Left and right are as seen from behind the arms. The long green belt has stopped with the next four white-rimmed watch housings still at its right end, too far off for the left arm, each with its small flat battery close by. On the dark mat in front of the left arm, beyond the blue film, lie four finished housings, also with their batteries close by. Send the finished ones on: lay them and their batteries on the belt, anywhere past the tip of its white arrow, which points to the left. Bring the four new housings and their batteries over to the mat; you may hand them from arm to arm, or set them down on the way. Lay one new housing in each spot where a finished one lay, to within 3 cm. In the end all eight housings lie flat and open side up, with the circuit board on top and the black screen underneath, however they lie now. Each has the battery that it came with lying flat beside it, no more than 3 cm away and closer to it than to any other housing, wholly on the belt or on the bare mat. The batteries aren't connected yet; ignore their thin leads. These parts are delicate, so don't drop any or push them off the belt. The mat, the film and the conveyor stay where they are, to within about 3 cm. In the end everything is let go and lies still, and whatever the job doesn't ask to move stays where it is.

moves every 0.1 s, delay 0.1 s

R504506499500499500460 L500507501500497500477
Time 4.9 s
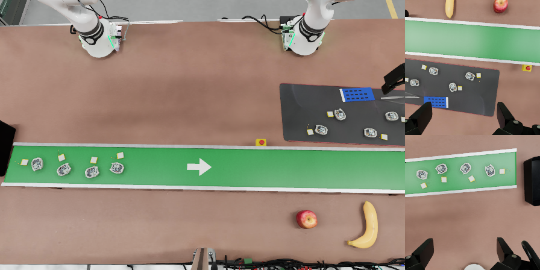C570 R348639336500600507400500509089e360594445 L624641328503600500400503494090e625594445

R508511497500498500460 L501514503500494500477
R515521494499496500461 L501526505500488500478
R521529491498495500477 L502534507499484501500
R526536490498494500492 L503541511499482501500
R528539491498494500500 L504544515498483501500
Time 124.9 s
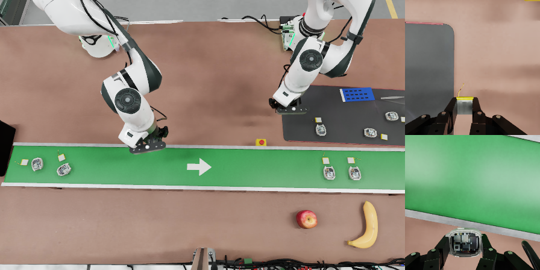C570 R446732328497600501402498482048e388613417 L582748366501600501400501500024e616595440

R548504509499503498490 L539492508
R551505509499503498490 L540492508
R552506510 L540492508
R551507509500502499490 L539492508
R552507510 L540492508
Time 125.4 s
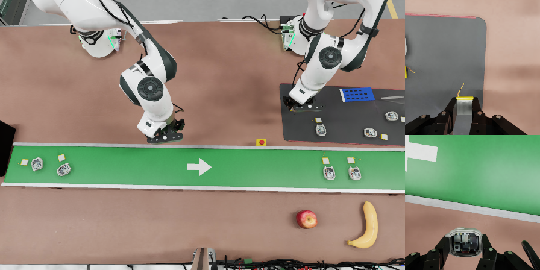C570 R461731335498600500401498485048e393614419 L597748369501600501400501500024e620594444

R552507510501502499490 L540492508
R550506510501503499490 L539493508
R550506511501503499490 L540493508
R550507512501503499490 L541493508
R549507512 L539492507
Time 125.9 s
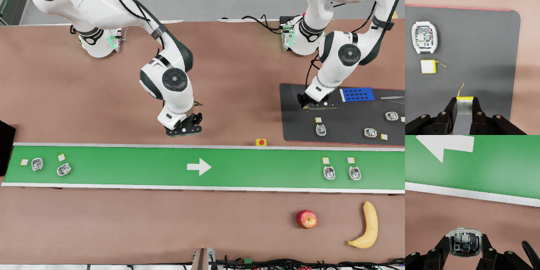C570 R478732341499600499401498488048e400618419 L612748371501600501400501500024e624593448

R550511512502502500490 L540493507
R551514512502502500490 L541493507
R549516511502503500490 L540494506
R549520511501503499490 L542495506
R549523511501503499490 L543496507
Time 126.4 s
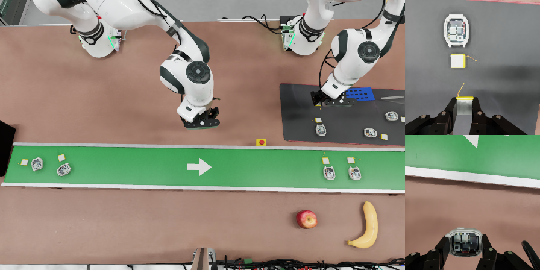C570 R493734348498600499400498492048e407624419 L626748374499600502400499499024e627592450

R546524510 L542496506
R545528510501502499490 L543498507
R544531509502503500490 L544499507
R542532508502503500490 L542501506
R539535506501503500490 L542506506
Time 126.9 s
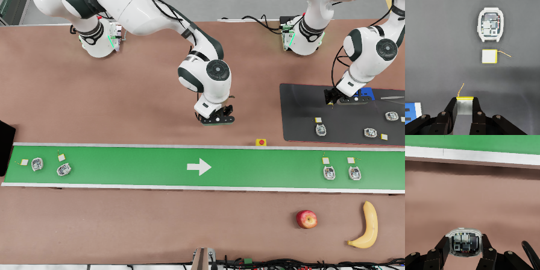C570 R508742354498600499400498495048e415633419 L641749376499600501400499498024e630593450

R536536504501503499490 L540511505
R530533502501503499490 L536514505
R522530499 L527520503
R516526497 L519523501
R511523496500502500490 L513523499
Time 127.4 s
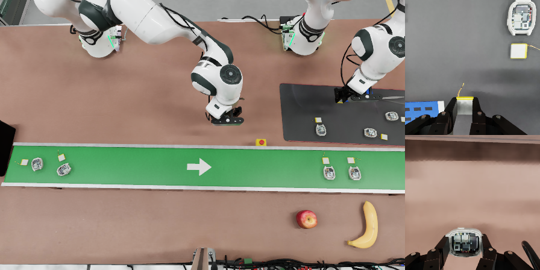C570 R517752358499600500400499497048e422645419 L652752378499600499400499499024e632593448

R509518495 L510520498
R507516496 L508517497
R507515496 L506514495
R506515496 L505513494
R506514496 L504512493
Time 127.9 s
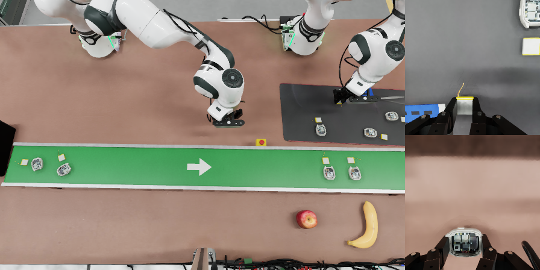C570 R518757358498600500400498499048e424649418 L654758380499600500400499499024e632595441

R506515495 L503512492
R506515495 L503512492
R507513495 L503510491
R507510495 L504508492
R508508495 L504506492
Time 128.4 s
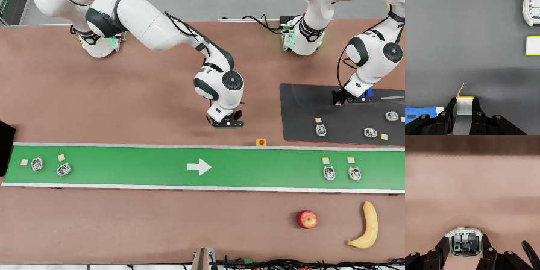C570 R518760358497600501400497499048e424651418 L654760380499600500400499500024e632596438

R508507495 L504505492
R507507495 L504504492
R507507496 L503504492
R506507496 L504504494
R505505497 L503504496
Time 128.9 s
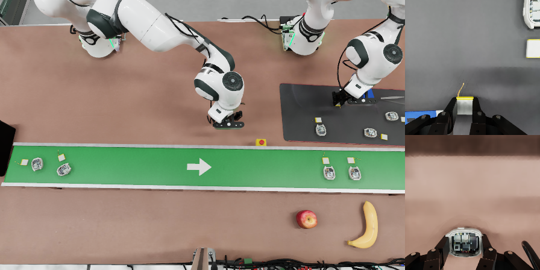C570 R519761357498600500400498499048e424652418 L654761379499600500400499500024e632596436

R504503498 L503502498
R502500499
hold
L499498501
L499498501
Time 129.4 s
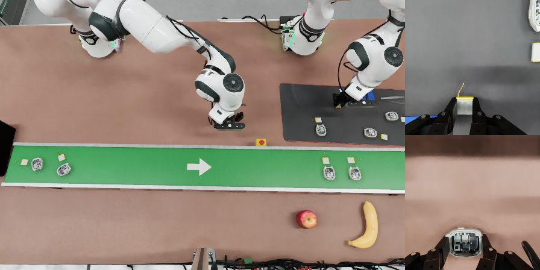C570 R520762356499600500400499499048e425655417 L655762378499600500400499500024e632597434

L499498501
L499498501
L499498501
L499498501
L499498501
L499498501
R499500501501500500517 L499498501500499500514
R499500501501500500517 L499498501500499500514
R499500501501500500517 L499498501500499500514
R499500501501500500512 L499498501500499500506
L499498501
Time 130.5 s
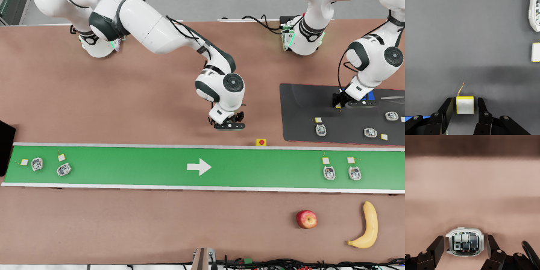C570 R520762356499600500400499499064e425655417 L655762378499600500400499500038e632597434

L499498501
L499498501
L499498501
L499499502
L499500502
L499500502
